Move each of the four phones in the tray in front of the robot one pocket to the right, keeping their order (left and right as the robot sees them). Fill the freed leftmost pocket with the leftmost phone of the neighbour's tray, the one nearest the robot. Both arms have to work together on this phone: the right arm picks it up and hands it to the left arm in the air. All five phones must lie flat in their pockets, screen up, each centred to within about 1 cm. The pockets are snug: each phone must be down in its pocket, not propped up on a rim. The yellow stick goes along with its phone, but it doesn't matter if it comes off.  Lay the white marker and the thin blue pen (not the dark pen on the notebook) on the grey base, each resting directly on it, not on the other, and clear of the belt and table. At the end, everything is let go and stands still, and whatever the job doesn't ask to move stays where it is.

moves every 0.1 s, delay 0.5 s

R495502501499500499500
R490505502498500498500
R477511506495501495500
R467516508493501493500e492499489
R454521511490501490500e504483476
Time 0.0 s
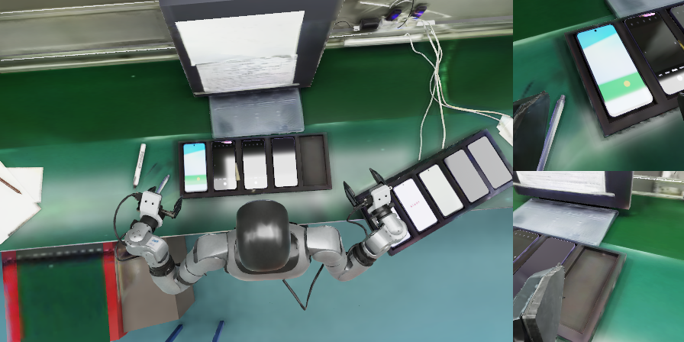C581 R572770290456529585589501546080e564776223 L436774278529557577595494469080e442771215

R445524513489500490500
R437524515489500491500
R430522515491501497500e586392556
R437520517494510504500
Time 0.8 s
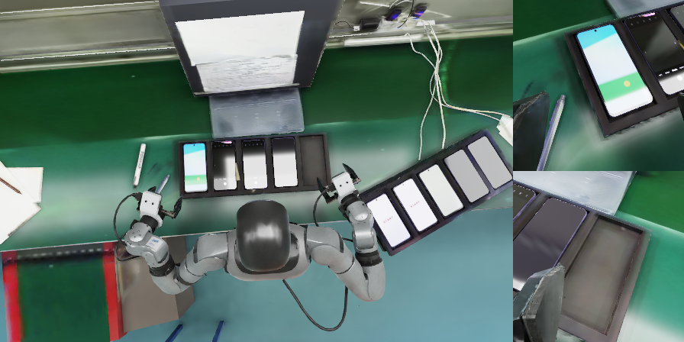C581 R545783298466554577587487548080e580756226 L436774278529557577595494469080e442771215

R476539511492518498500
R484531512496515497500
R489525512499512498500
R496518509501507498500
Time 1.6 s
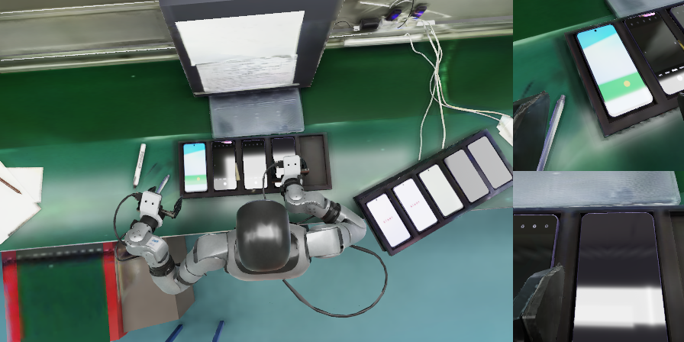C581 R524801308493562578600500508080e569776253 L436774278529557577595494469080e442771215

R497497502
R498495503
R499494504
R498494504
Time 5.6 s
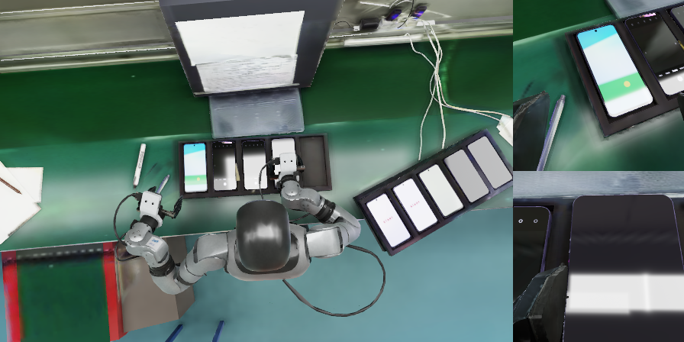C581 R523806311492563577599499511075e567778254 L436774278529557577595494469080e442771215

R501496503
R500497502
hold
hold
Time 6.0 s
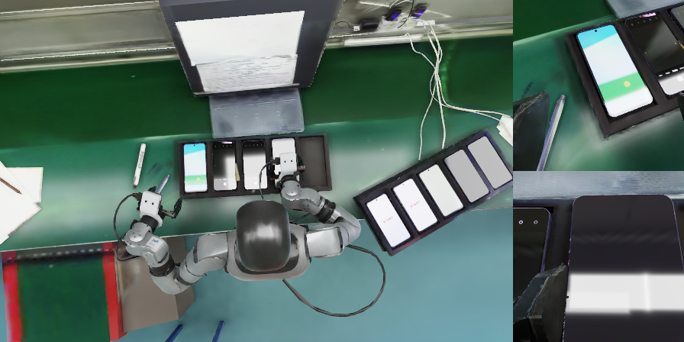C581 R523805311493562578599499511075e567778254 L436774278529557577595494469080e442771215

hold
R505499500
R511498501
R527497503
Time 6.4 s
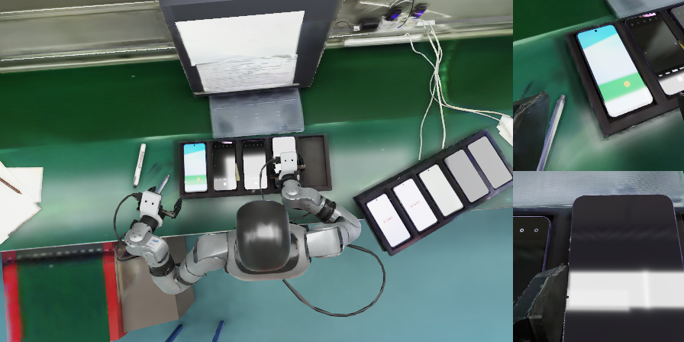C581 R523804312493561579599498510075e568778254 L436774278529557577595494469080e442771215

R539497504
R548497505500500500490
R548497507501499502490
R539500507
R530503508
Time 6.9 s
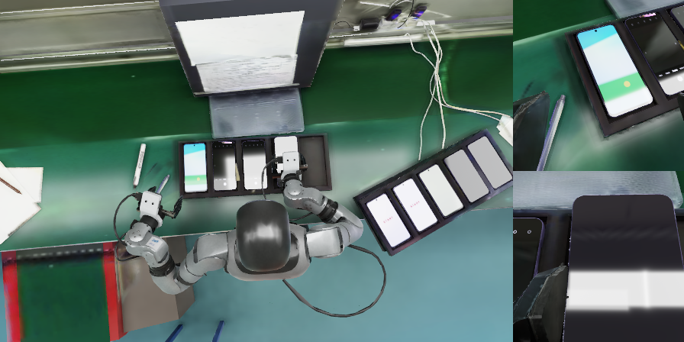C581 R527803312492561579599498511075e571775252 L436774278529557577595494469080e442771215

R516504506
R511504505
R506502503
R506502502
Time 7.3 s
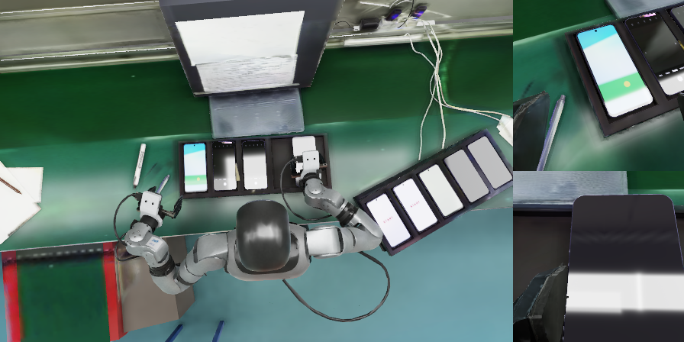C581 R543804313492562578599498512075e580767248 L436774278529557577595494469080e442771215

R504501501
R504501501
R504501500
R504501500
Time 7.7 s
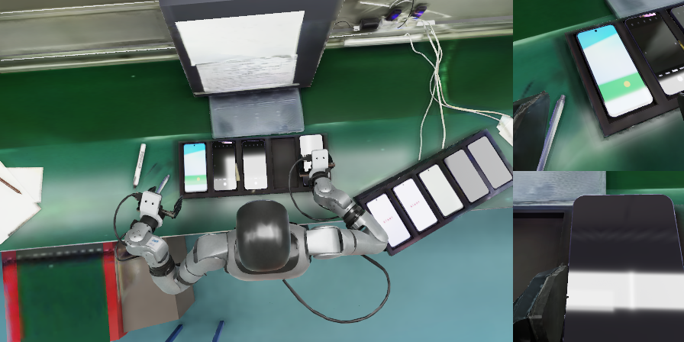C581 R546805314491561579599500512075e582765245 L436774278529557577595494469080e442771215

R504501500
R503500501
R502499501
hold
hold
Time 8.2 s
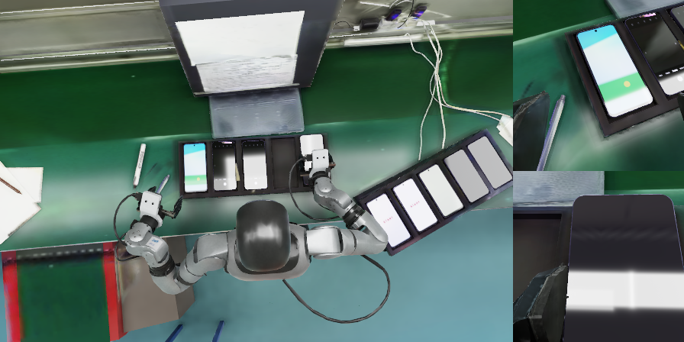C581 R547806314491561579599500512075e582765245 L436774278529557577595494469080e442771215

hold
hold
R500501499500499500490
R500502498
